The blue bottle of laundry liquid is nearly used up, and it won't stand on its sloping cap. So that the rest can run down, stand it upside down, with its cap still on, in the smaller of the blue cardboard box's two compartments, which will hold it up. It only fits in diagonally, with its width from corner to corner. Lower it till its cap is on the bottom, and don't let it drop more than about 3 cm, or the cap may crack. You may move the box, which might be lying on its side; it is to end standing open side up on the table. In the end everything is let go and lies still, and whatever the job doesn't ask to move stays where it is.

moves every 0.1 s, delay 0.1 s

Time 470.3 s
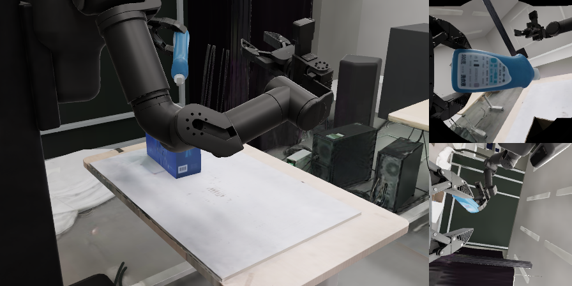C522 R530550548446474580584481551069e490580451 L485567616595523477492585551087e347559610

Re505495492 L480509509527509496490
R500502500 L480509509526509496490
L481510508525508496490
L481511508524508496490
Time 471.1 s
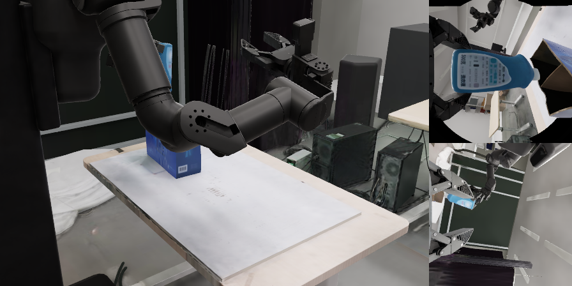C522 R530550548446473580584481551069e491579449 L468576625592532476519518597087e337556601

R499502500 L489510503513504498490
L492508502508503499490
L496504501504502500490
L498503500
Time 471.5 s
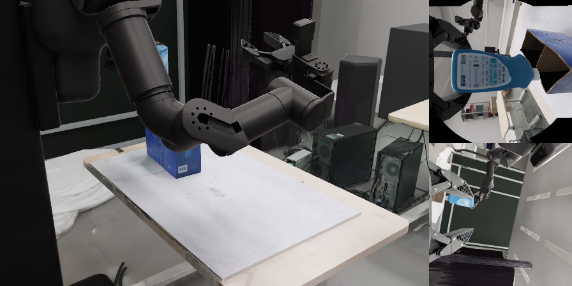C522 R530551548445474580584482551069e492578448 L464579627591533477525500597087e333555597

hold
hold
hold
hold
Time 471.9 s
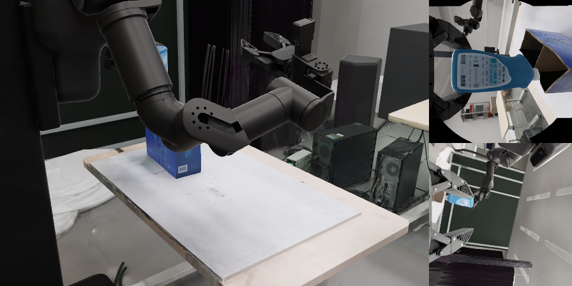C522 R530551548445474580584481551069e492578448 L464580627591534477525500597087e333555597

hold
L503507496
L507514493500501501490
L506524494
L504530497
L501536499
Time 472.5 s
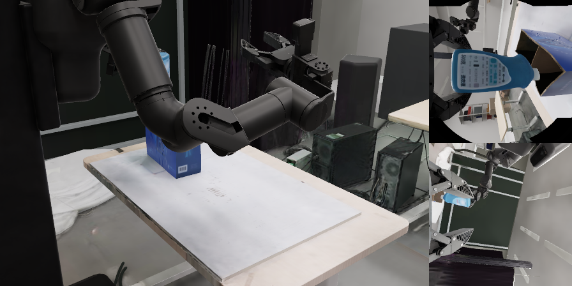C522 R530551548445474580584481551069e492577448 L466587625591535476526500597087e334556598

L501537499
L500537500
L501537500
L501537500
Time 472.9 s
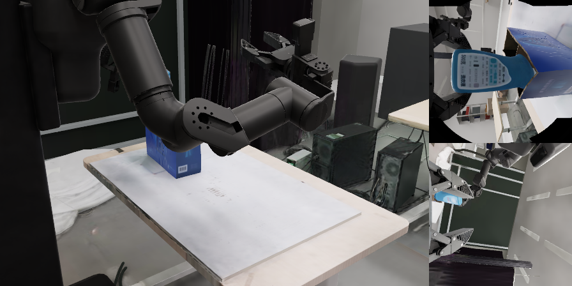C522 R530551548445474580584481551069e492577448 L466602625591535476526500597087e336559597

L501536499
L501535500
L501533500
L501528500
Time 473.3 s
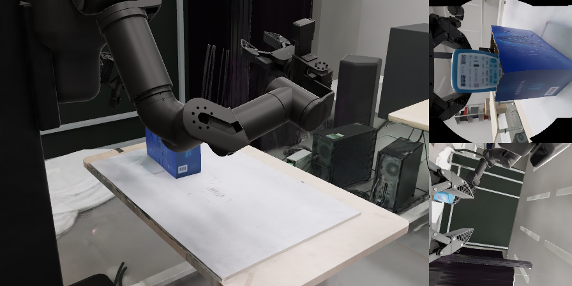C522 R530551548445474580584481551069e492577448 L465617625591535476526500597087e340564596

L502523500
L502517500
L502512500
L501507500
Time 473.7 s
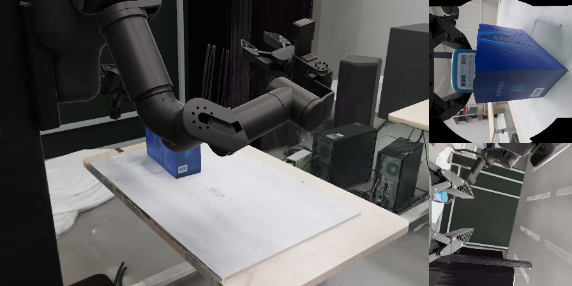C522 R530551548445474580584481551069e492577448 L466626625591535476526500597087e343568595

L501504500
hold
hold
hold
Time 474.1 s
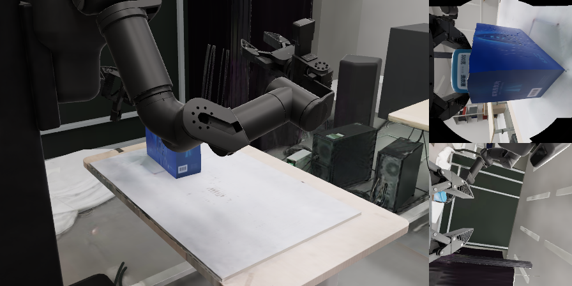C522 R530551548445474580584481551069e492577448 L466627625591535476526500597087e344569595

hold
L501500500499500499514
L500500500499500500514
L500500500500500500512
L500499500500500500505
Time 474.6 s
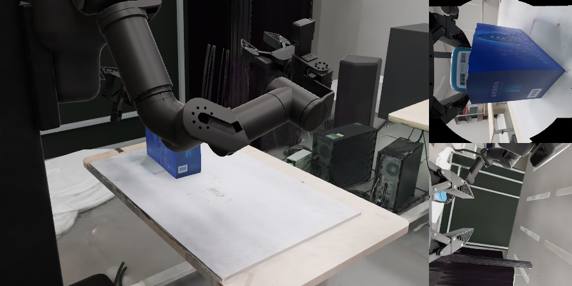C522 R530551548445474580584481551069e492577448 L466627625591534476526501597097e345569594

hold
hold
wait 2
L500500500500500500507
L500500500500500500507
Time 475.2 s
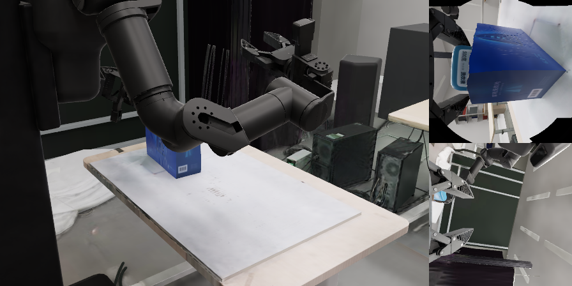C522 R530551548445474580584481551069e492577448 L466627625591534476526501597100e345569595

L500500500500500500506
hold
hold
hold
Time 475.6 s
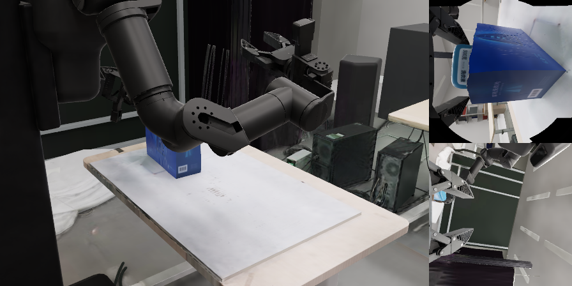C522 R530551548445474580584481551069e492577448 L466627625591534476526501597107e344569595

hold
L497497501
L495494502
L487485504
L480477505
L473470507
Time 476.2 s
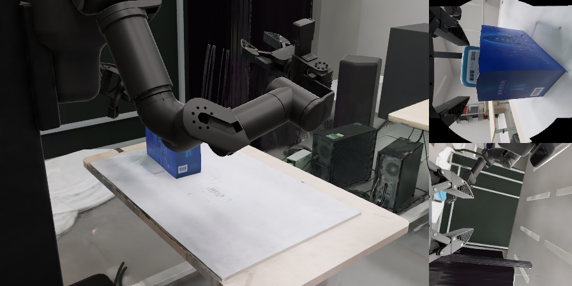C522 R530551548445474580584481551069e492577448 L462622626591534476525501597107e341565595

L469467507
L473473506
L479481504
L489491501
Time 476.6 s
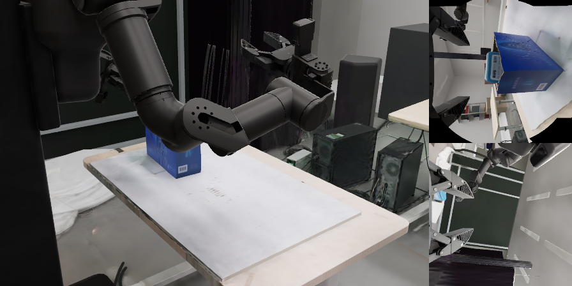C522 R530551548445474580584481551069e492577448 L453611629591534476525501597107e333555595

L496497500
hold
hold
hold
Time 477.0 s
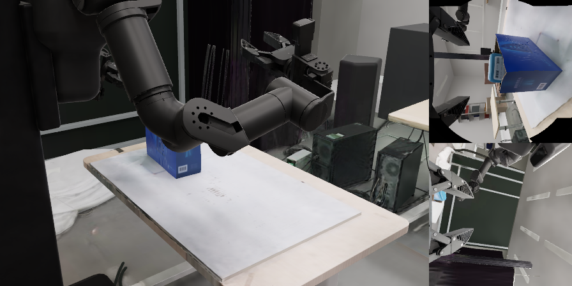C522 R530551548445474580584481551069e492577448 L450609629591534476525501597107e331553595

hold
hold
hold
hold
